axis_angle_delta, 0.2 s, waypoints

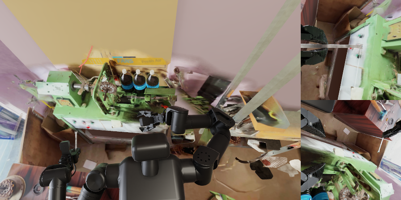R 340 60 365, 23 65 -73, 91 12 39, 69. L 232 504 218, 59 14 -79, 12 -99 -9, 10. Camera -102 -10 1449, 48 -1 -87, -7 -100 -2

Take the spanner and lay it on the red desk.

right position: 0.2 -0.1 0.1; rotation: -0.37 -0.85 -0.38 0.4; gripper: 7.0
left position: -2.2 5.5 -1.9; rotation: -0.13 0.00 0.99 17.2; gripper: 0.0
